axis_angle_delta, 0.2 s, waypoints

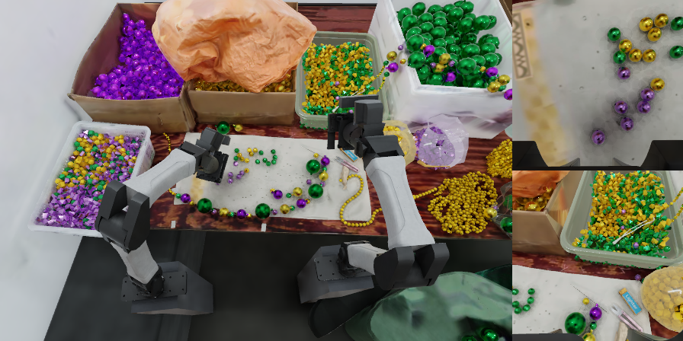R 331 -310 233, 75 -2 -66, -3 -100 1, 73. L 320 103 60, 33 -14 -93, -37 -93 1, 36. Camera -124 -19 958, 46 -3 -89, -10 -100 -2

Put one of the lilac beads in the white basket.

right position: 0.0 0.0 0.0
left position: 1.1 -0.8 -3.0; rotation: 0.33 0.15 0.93 0.2; gripper: 3.7
